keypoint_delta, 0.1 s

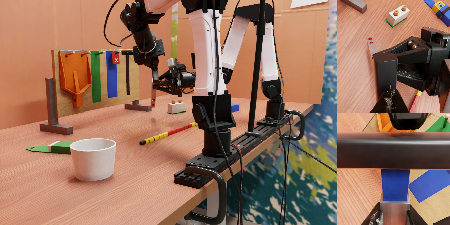R -47 130 1233, -99 11 -6, -12 -69 72, 22. L -48 66 1180, 22 68 70, 97 -24 -7, 0. Camera 277, 0 19 98, 100 0 0

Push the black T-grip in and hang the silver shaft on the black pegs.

R500499500497485517502516485 L499504500499504498499504498
